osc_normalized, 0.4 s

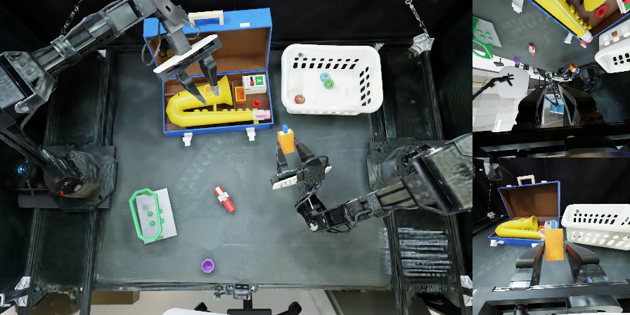R 68 -123 121, 95 29 -15, 28 -96 -6, 35. L 143 67 252, -60 -40 -70, 62 -78 -8, 25. Camera -136 -5 860, 22 2 -98, -1 -100 -2

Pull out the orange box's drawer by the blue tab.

[0.037, 0.309, 0.118, 0.074, -0.286, 0.080, 1.00, -0.038, -0.053, 0.002, -0.112, 0.077, -0.227, 0.20]
